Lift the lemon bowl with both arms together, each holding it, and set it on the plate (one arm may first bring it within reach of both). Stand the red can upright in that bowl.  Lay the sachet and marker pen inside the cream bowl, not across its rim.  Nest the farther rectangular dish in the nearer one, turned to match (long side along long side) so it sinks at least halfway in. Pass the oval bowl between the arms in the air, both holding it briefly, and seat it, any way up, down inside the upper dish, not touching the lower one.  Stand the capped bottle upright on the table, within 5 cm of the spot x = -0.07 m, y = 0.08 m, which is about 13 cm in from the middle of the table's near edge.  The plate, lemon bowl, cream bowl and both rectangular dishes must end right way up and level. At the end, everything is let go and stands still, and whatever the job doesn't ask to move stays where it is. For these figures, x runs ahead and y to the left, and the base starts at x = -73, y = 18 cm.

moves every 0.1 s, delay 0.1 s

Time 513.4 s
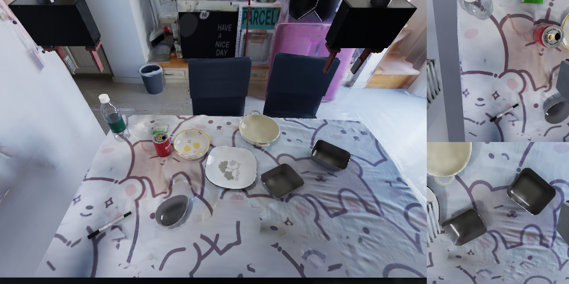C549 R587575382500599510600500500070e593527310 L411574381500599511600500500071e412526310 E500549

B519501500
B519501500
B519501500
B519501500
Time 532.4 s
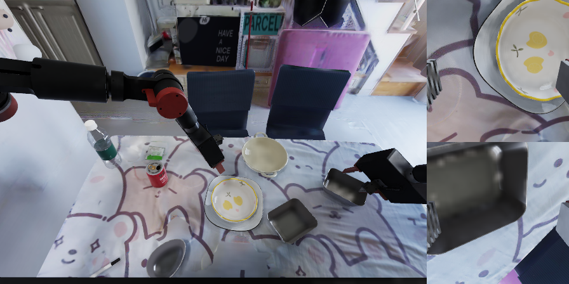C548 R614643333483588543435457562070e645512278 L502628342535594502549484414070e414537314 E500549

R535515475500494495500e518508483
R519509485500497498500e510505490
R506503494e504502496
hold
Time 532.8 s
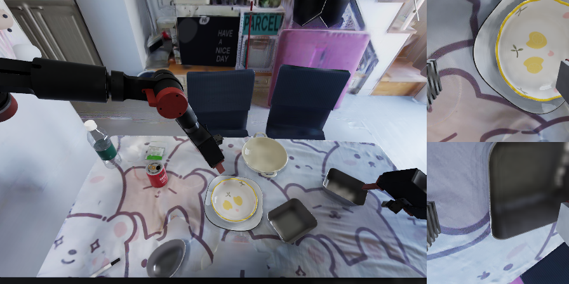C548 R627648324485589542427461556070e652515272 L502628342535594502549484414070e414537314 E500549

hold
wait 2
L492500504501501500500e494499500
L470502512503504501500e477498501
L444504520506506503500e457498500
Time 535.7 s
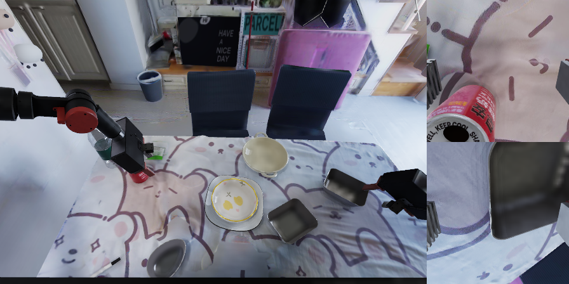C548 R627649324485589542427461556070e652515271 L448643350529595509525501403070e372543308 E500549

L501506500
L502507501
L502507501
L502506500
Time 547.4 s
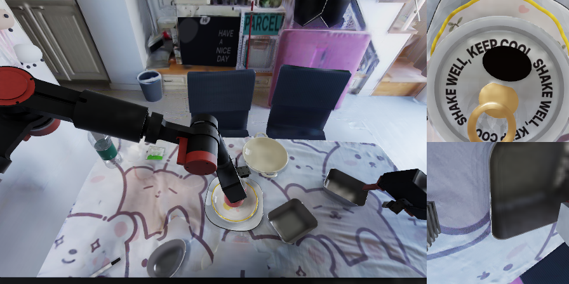C548 R627649324485589542427461556070e652515271 L517639325529595509526501403064e430544312 E500549

L500514500
L500511500
L500508500
L500507500
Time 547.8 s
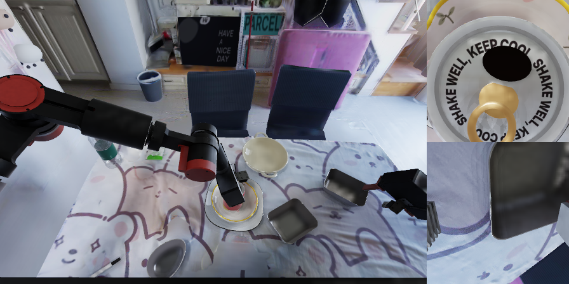C548 R627649324485589542427461556070e652515271 L517645325529595508525501403064e430547312 E500549

L500506499
L500504500
L501501500500500500514
L501500500500500500507
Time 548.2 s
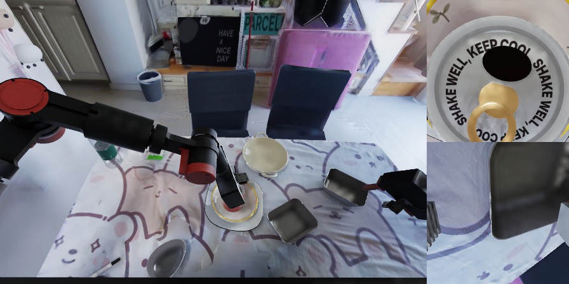C548 R627649324485589542427461556070e652515271 L517647325529595508525501403065e431548312 E500549

hold
hold
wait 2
L495485499
L491471498
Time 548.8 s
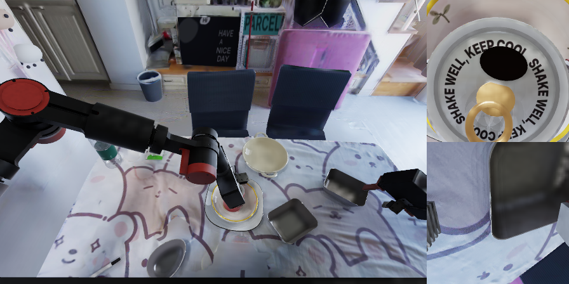C548 R627649324485589542427461556070e652515271 L517646325529595508525500403070e430547312 E500549

L490465499
L490466498
L488468494
L487469491
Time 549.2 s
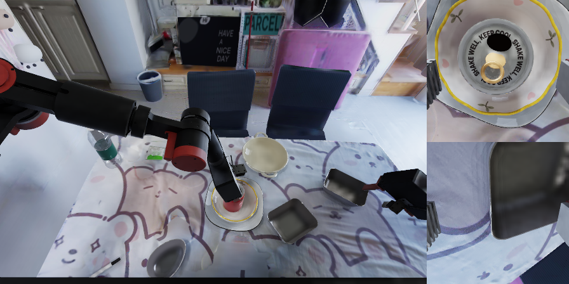C548 R627649324485589542427461556070e652515271 L513632323529595508525500403070e425539312 E500549

L487469490
L487470490
L492482495
L497495499
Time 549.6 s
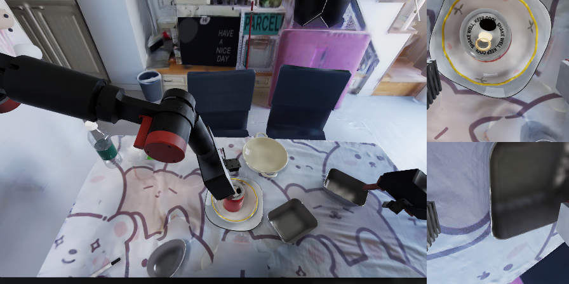C548 R627649324485589542427461556070e652515271 L508620319530595508525501403070e419531311 E500549

hold
hold
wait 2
R501503502500500500495
R501507504500501499495
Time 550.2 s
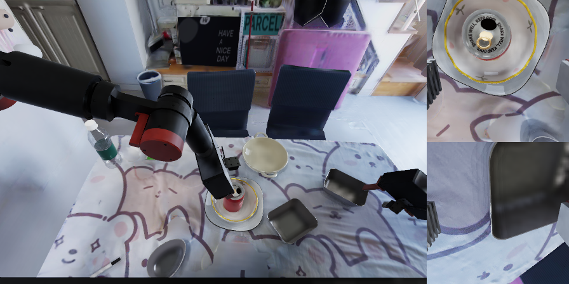C548 R627649324485589542427461556069e653515272 L508620319530595508525501403070e418530311 E500549

R501508504500501499490
R501508504500500500490e501507506
R501508504499500500490e499506508
R501508504499499500490
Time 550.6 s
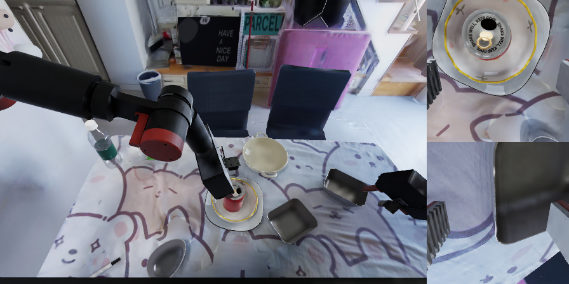C548 R628652326486589542427461557057e654519273 L508620319530595508525501403070e418530311 E500549

R501507503500501501490
R501505502500501500490
R500504502500501500490
R499504502500500500490
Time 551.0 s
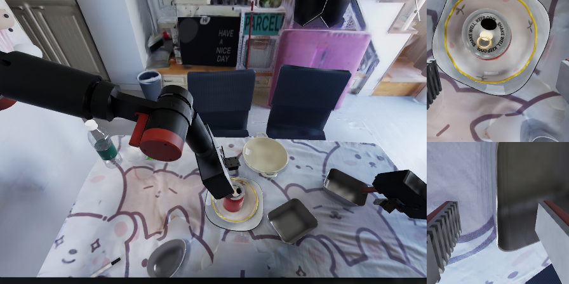C548 R628655327485590542428461557043e655522274 L508620319530595508525501403070e418530311 E500549

R499505502500500500490
R499504502500500500490
R500504501500500500491
R500503502500500500494
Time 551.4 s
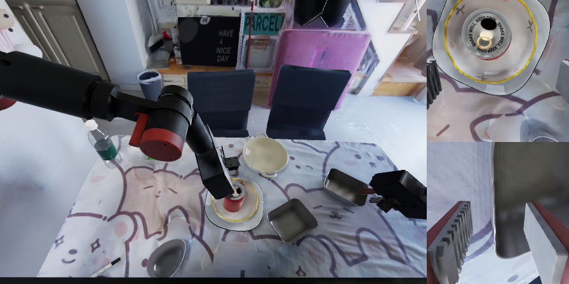C548 R627656328485589542428461557029e656524275 L508620319530595508525501403070e418530311 E500549

R500503501e498501504
R499502501
R499502501
R499503501
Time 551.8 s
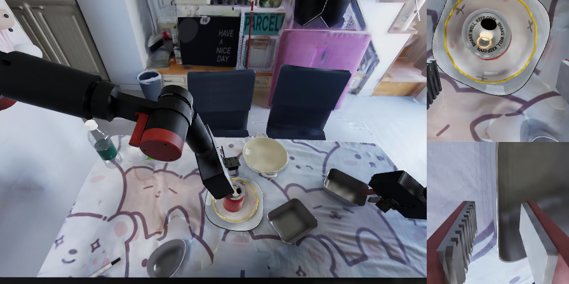C548 R628658329485589542428461557025e656525275 L508620319530595508525501403070e418530311 E500549

R500503501
R500503502
R499503502
R499502501
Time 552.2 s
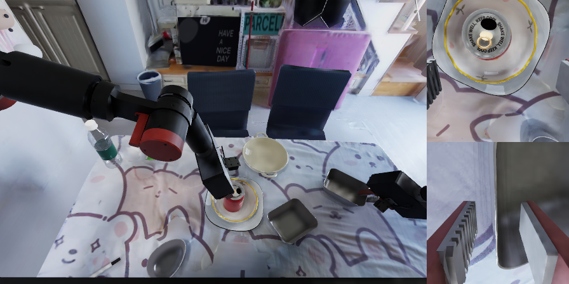C548 R627659329485590542428461557025e656526276 L508620319530595508525501403070e418530311 E500549

R500502501
R500503501
R499502501
hold
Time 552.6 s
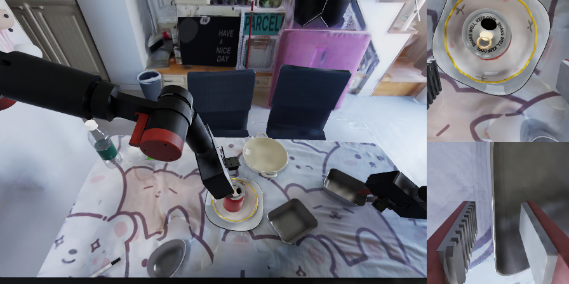C548 R627660330485589542428461557025e656527277 L508620319530595508525501403070e418530311 E500549

hold
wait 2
R500500500500500500494
R500500500500500500494
R500500500500500500488
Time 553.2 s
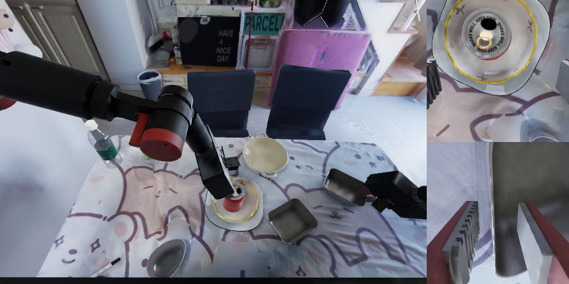C548 R627660330485589542428461557021e656528277 L508620319530595508525501403070e418530311 E500549

R500500500500500500489
R500499500500500500491
R500499500500500500493
R500500500500500500495
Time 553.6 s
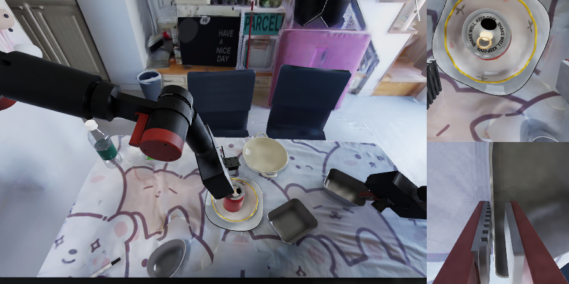C548 R627660330485590542428461557005e656527277 L508620319530595508525501403070e418530311 E500549

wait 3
R500500500500500500504
R500485500
R500470500
R500466502
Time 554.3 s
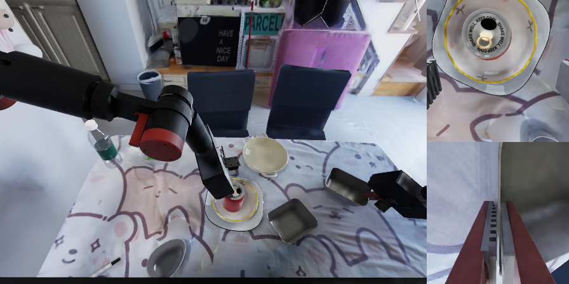C548 R628657329486590542428462558002e653523277 L508620319530595508525501403070e418530311 E500549

R501468501
R500469501
R500469501
R500482501
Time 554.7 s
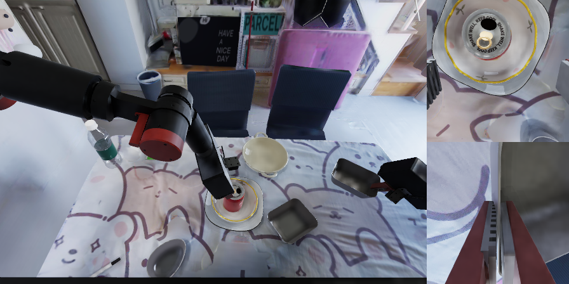C548 R627643330485590542428461558002e642509279 L508620319530595508525501403070e418530311 E500549

R500495501
hold
hold
R488499503500492499500e493499506
R457499507501474498500e476498519
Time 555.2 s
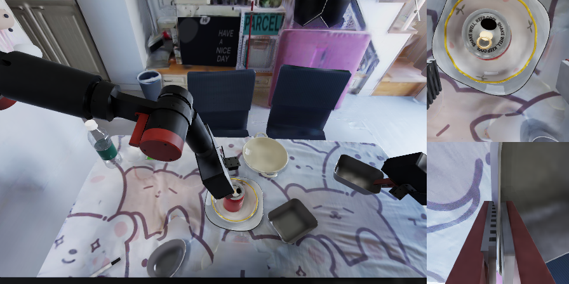C548 R627640330485590542426462556002e635504281 L508620319530595508525501403070e418530311 E500549

R420500503502453497500e456499533
R397505486500440498500e441502538
R395510466498437500500e437507536
R414511455497446502500e444510528
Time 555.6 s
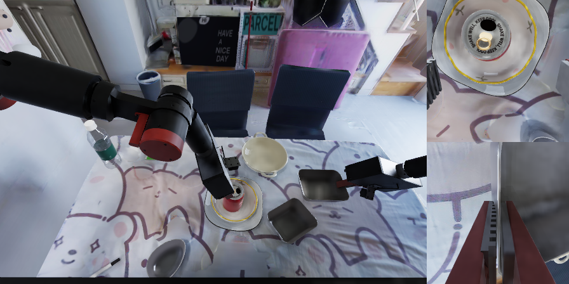C548 R592641327463590524407463493002e619505292 L508620319530595508525501403070e418530311 E500549

R447508464497466502500e463508516
R481504485498487501500e485503506
R497501497
hold
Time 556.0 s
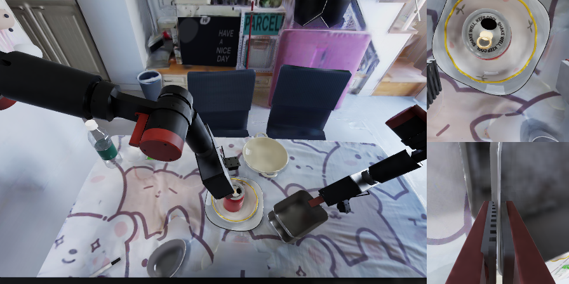C548 R573644316455589503419460457002e605508299 L508620319530595508525501403070e418530311 E500549

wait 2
R500506500
R500512500
R500514500
R499510500500499500500
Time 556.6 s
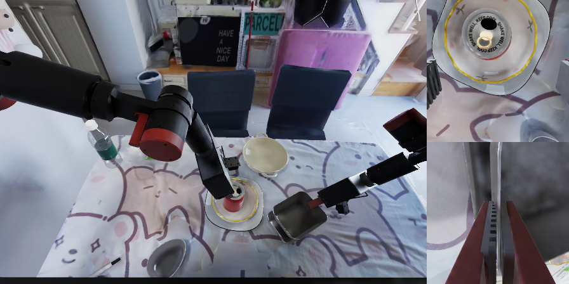C548 R574647316455589503419460457002e606510301 L508620319530595508525501403070e418530311 E500549

R499510500
R500512500
R500514500
R500510500
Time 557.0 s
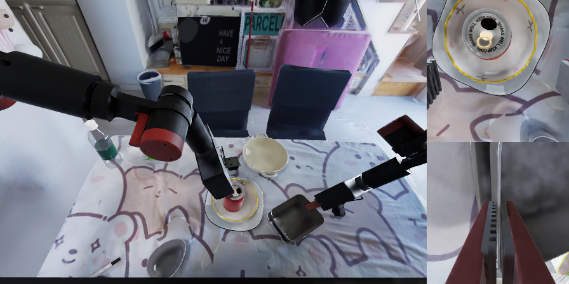C548 R573652316455589503419460456002e608514303 L508620319530595508525501403070e418530311 E500549

R500507499
R500507500
R499506500
R499504500
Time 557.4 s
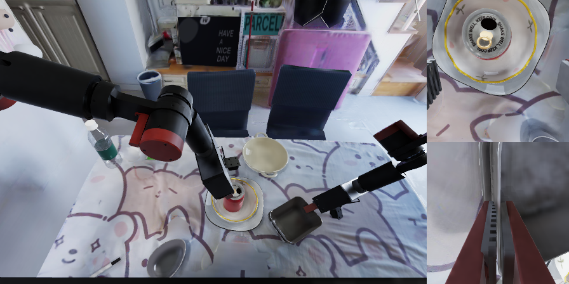C548 R573655317455589503419460456002e609518305 L508620319530595508525501403070e418530311 E500549

R500501500500500499514
R500500500501500499513
R500500500501500500507
hold
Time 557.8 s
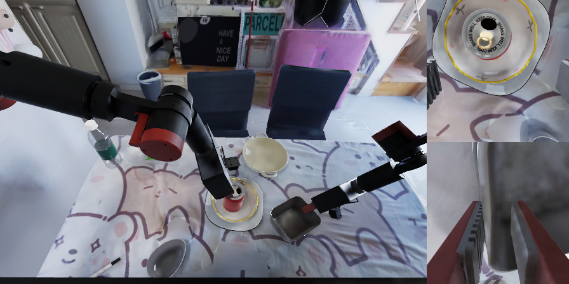C548 R573656317455589504419461456015e609518305 L508620319530595508525501403070e418530311 E500549

hold
hold
R504492499
R508484499
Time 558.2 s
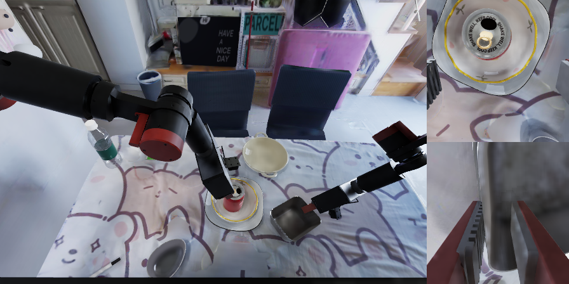C548 R573655316455589504419461456015e610518304 L508620319530595508525501403070e418530311 E500549

R510481500
R510481500
R521473500500500500540
R532466501500500500540
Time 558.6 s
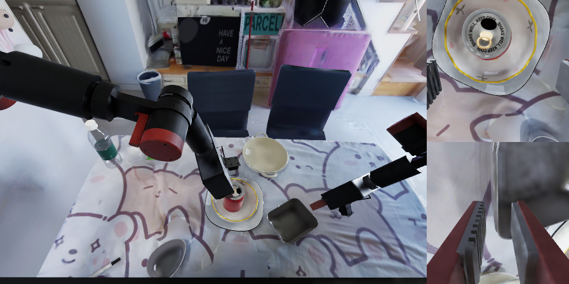C548 R578647316455589504419461456020e610511300 L508620319530595508525501403070e418530311 E500549

R536464501500500500540
R535464501500500500533
R535464501501500500521
R535465501501500500509
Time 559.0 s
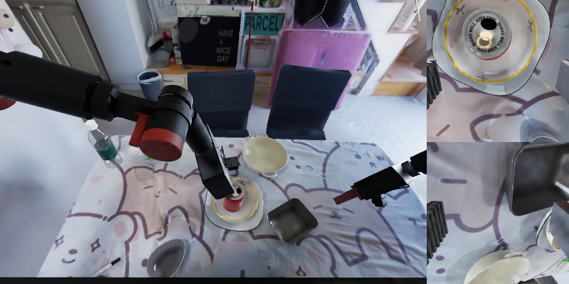C548 R593633316455589503419460456065e611501292 L508620319530595508525501403070e418530311 E500549

R520480501
R505494501
hold
hold
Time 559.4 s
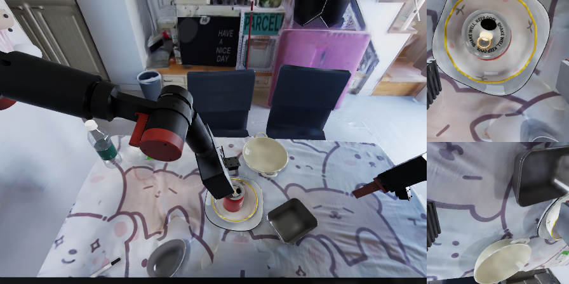C548 R600626316455589503419461456070e613496287 L508620319530595508525501403070e417531311 E500549

hold
L495503497498498500500e493505503
L479513489493494500500e479520509
L459526479488488501500e460538513
L443535469484483503500e446555511
L435539462483480504500e438566504
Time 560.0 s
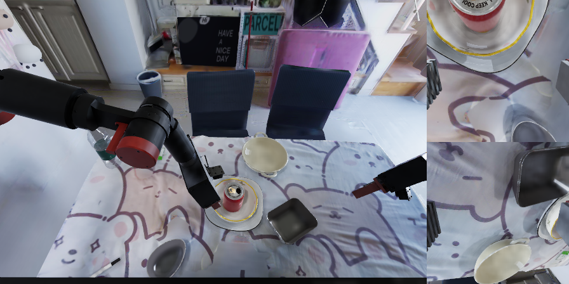C548 R600626316455589503419461456070e613496287 L496627313528596500538489408070e406542314 E500549

L432539459484477504500e434571492
L433536458486477504500e435568480
L440530461488479504500e443557473
L453522468491482504500e457542473
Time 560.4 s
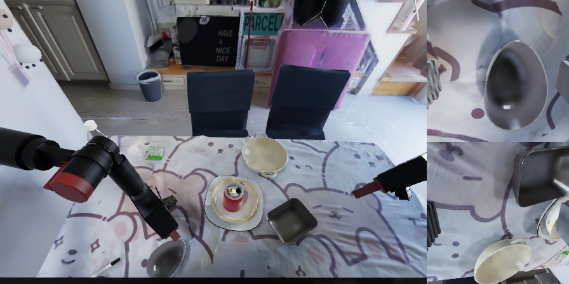C548 R600626316455589503419461456070e613496287 L467643296524596487567474430070e381568311 E500549

L471513480495489503500e475524481
L489505492499496501500e491509493
L498501498
hold
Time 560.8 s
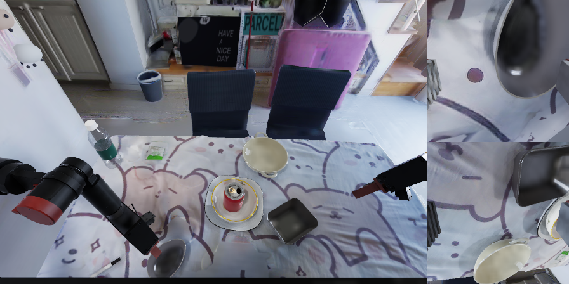C548 R600626316455589503419461456070e613496287 L457648288523596484576472442070e370578304 E500549

hold
hold
L500504500500499500494
L500508499500498501494
L500509498499497501488
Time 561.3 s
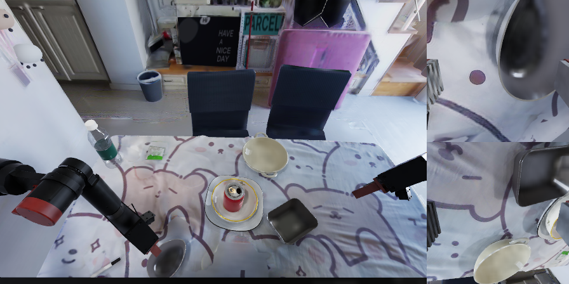C548 R600626316455589503419461456070e613496287 L457649289523596485577473442067e370579304 E500549

L501508498499497500488
L501508498500497500488
L500508498500498500488
L500506499500499500488
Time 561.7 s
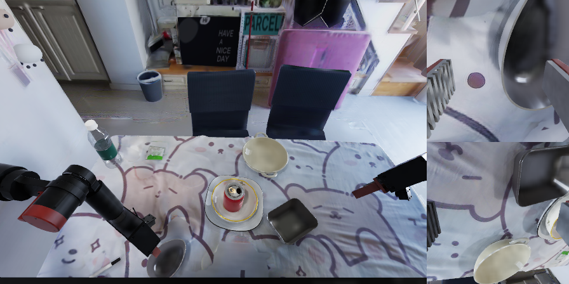C548 R600626316455589503419461456070e613496287 L457653288523596485580473446051e370581303 E500549

L500505499500499500488
L501505499500499500488
L501505499500500500488
L501505499500500500489
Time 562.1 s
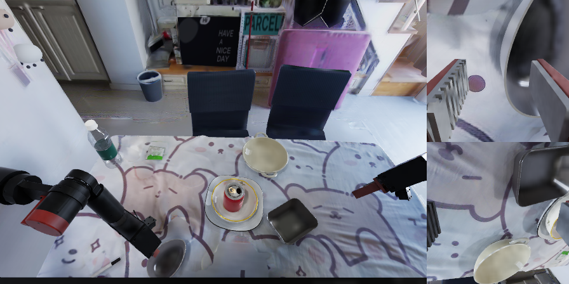C548 R600626316455589503419461456070e613496287 L457655288523596486580473447035e370583302 E500549

L501504499500500500493
L501504499
L501503499
L501503499
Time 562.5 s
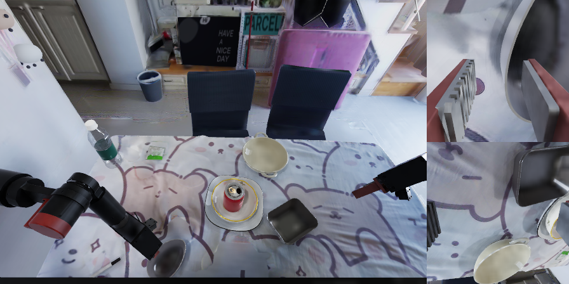C548 R600626316455589503419461456070e613496287 L457657287523596486580473447027e370584302 E500549

L501503500
L501504500
L501504499
L501504499
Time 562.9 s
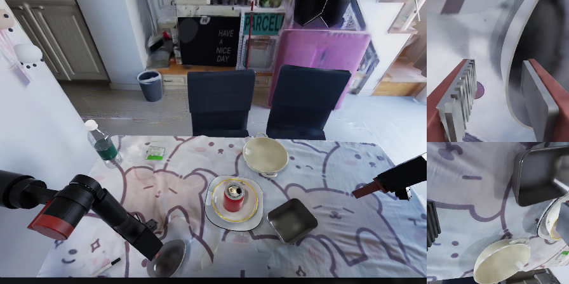C548 R600626316455589503419461456070e613496287 L458658287523596486580473447027e370585302 E500549

L502504499
L501503499
hold
hold
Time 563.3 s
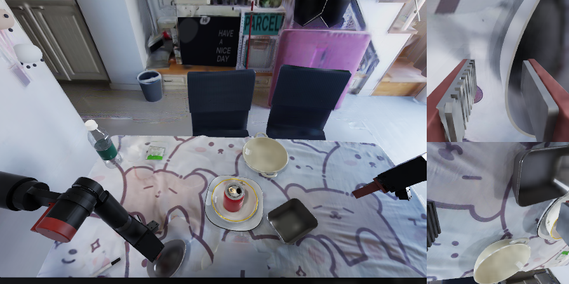C548 R600626316455589503419461456070e613496287 L458660287523596485580473447027e371586302 E500549

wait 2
L501500500500500500494
L500500500500500500494
L500500500500500500488
L500500500500500500488
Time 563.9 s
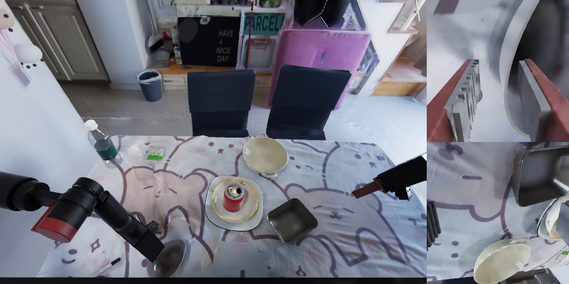C548 R600626316455589503419461456070e613496287 L458660287523596485580473447020e371586302 E500549

L500500500500500500490
L500500500500500500493
L500500500500500500495
L500500500500500500495
